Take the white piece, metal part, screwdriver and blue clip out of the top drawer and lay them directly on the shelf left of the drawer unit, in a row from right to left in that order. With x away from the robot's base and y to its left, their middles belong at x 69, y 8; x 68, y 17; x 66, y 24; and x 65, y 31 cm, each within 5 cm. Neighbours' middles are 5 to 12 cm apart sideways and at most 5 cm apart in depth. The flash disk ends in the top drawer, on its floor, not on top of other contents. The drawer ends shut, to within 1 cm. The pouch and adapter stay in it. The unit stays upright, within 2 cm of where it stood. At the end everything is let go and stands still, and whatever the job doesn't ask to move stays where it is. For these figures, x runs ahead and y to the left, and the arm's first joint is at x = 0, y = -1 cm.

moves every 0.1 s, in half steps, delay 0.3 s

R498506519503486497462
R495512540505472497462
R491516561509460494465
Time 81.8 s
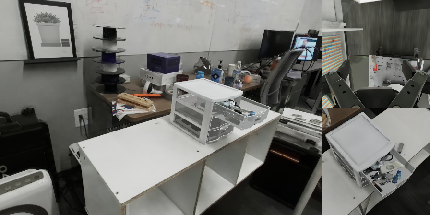C524 R589530331474596490577527558089e681447244

R487518579509452494475
R485518589510448492484
R484520594510446492494
R482520594510446492500
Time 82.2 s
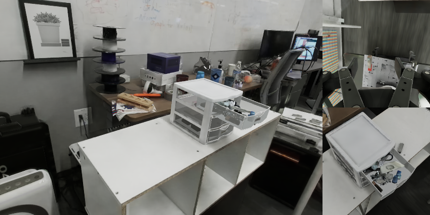C524 R589532334476597490569524568062e679445248

R482520594510446492500
R483520596512446491500
R485520596512446491500
R485520596512446491500
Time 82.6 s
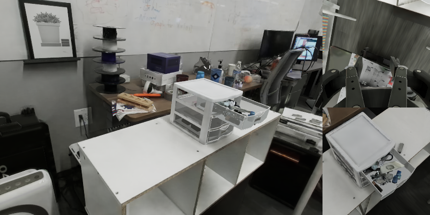C524 R587535345482598489550519585051e672438261

R485520596513444493500
R485520596513444493500
R485518596513444493500
R485518596512446491500
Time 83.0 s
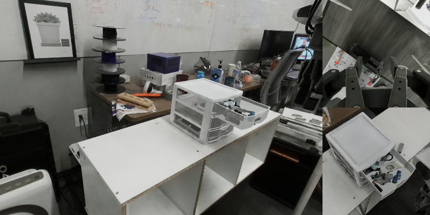C524 R586538356488599490526512596051e663434272

R485518596514446491500
R484520594514446491500
R485522589515444493500
R486522583513446493500
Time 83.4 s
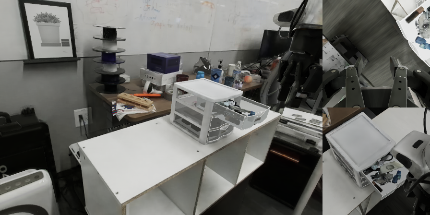C524 R584541367493600493500507600051e655433281

R489524576513448493500
R487542571509464494500
R486560565507478496500
R487568550505488497500
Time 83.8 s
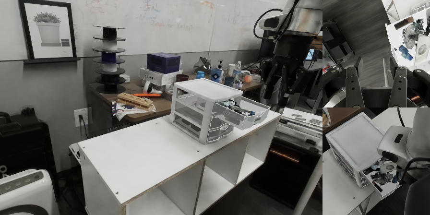C524 R583545377498600498474502597051e646433288

R488568536504494499500
R487560523
R487550517
R490530512
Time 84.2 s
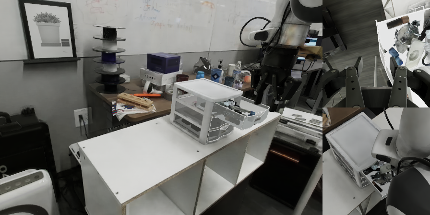C524 R582553384501600501463500593051e639434293

R492516510
R498504502
R501498496
R513496483
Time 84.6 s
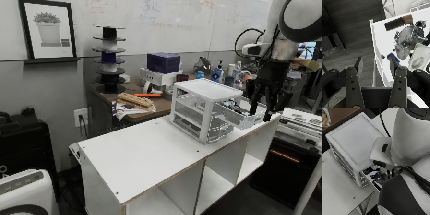C524 R582561386502600501463500593051e634435297

R520496471501498506500
R520494471501498506500
R522490468501496506500
R521488473503496505500
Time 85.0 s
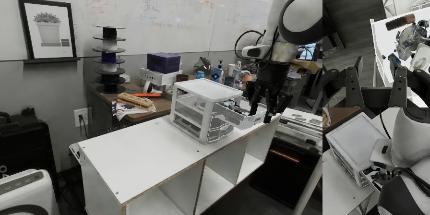C524 R582562385503600500463501593051e634435297

R521488475503496503500
R519488477505496503500
R518488480505498503500
R518488480505498505500
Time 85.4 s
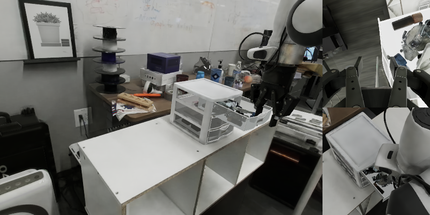C524 R585563381502600499463501593051e637435295

R518490480
R516490482
R513490487
R509490494
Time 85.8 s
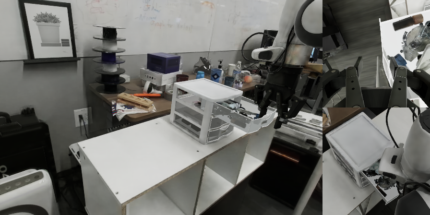C524 R587562379502600500461501592051e639434294

R507490496
R506490499
R506492499
R506494499
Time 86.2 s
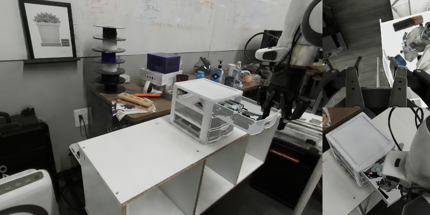C524 R588562377501600500461501592051e641433292

R504496499
hold
hold
hold
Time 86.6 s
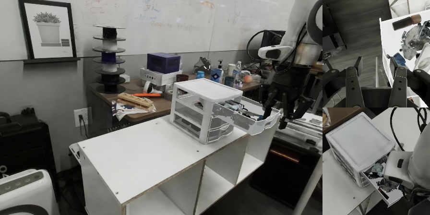C524 R588561377500600501461499592051e643433291

hold
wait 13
R498498502
R498498502
R498498502
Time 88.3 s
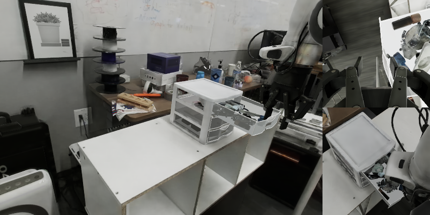C524 R589561376500600502461498592051e644433291

R498478502
R498460502
R493438516497500503508
R490420527493500504508
R482432547490500508506
R475454563487500513500
R475478571485498516500
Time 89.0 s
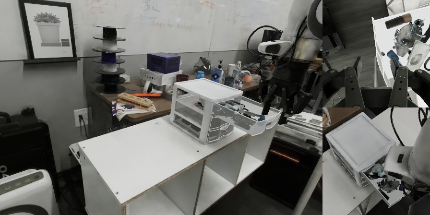C524 R587557379500600503461497592057e643433291

R472504576485496514494
R472518574484494512494
R472522560486494509500
R476530538489494507500
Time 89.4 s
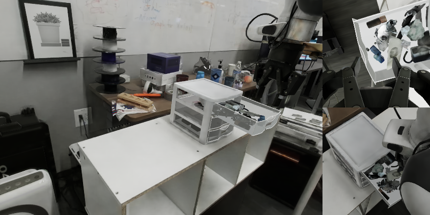C524 R584549389493600501464497593059e641434293

R482534519491494504500
R484534504493494504500
R487530499493494506500
R487518497495496505500
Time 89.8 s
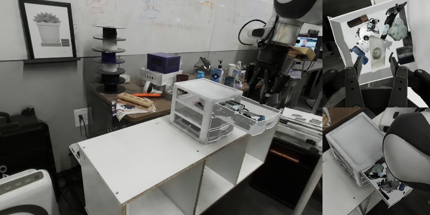C524 R581553398490599497464499593053e632437301

R487514499497496507500
R487512499497496507500
R487514499497496507500
R487518497499496506500
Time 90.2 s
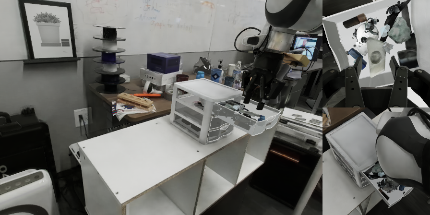C524 R581557398491599495463502593053e629438304

R487520499499496506500
R487514497500496508500
R487510497500496508500
R489504496500496508500
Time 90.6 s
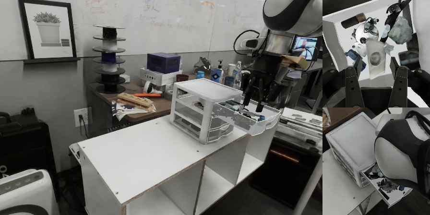C524 R581560398491599494464502593053e628439305

R490500494500496508500
R490500494497496507500
R490500494497496507500
R494500493499496506500
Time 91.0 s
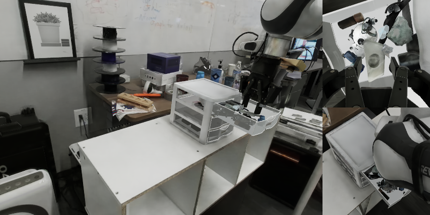C524 R580561399491599495464502593053e627440305

R497500495
R499500496
R501500496
R501498496
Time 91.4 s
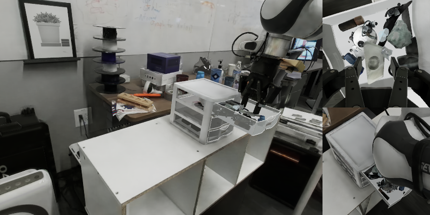C524 R579561398489599494462501593053e627440305

hold
R500498498
R500496498
R502496498
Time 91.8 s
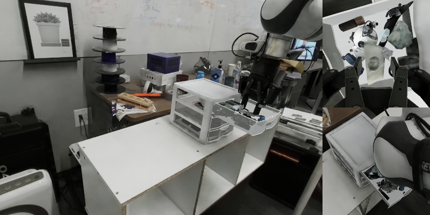C524 R579561398488599494461501592053e627440305

R502496498
R502496498
hold
hold
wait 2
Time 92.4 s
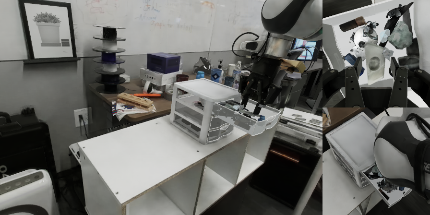C524 R579561398488599494462501592053e627439305

hold
R500508500
R500514500
R500518498
R500522498
R498518500
R497514503
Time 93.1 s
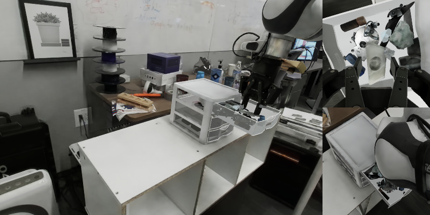C524 R579561397488599494462501592053e627439305

R497510505
R495508507
R495508507
R497508507
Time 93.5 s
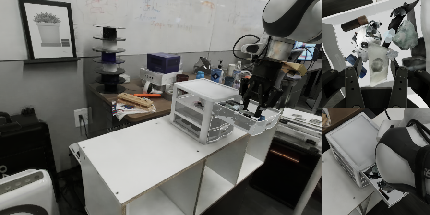C524 R580563397488599494462501592053e627439305

R497508507
R497504507
R497502505
R497498505
R497496505
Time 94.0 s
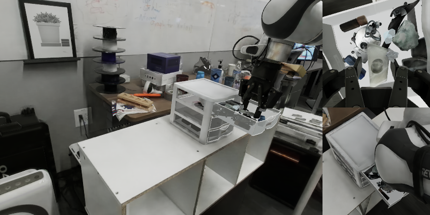C524 R579564397488599494462501592053e627440305

R498498502
hold
hold
hold
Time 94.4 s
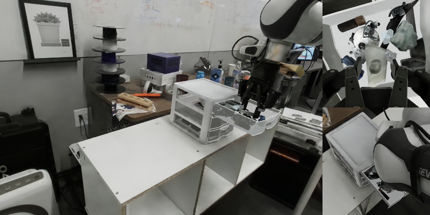C524 R579564397488599494462501592053e626440306

R502500498498500500460
R502500498498500500460
R502498498498500500460
R502498498498500498460
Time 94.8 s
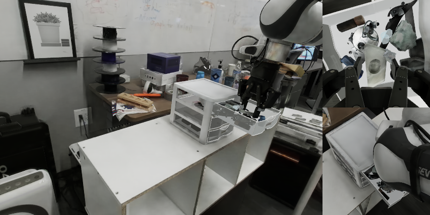C524 R579564398488599494462500592052e626440306

R500498498498500498464
R500498498498500498464
R500498498500500498464
hold
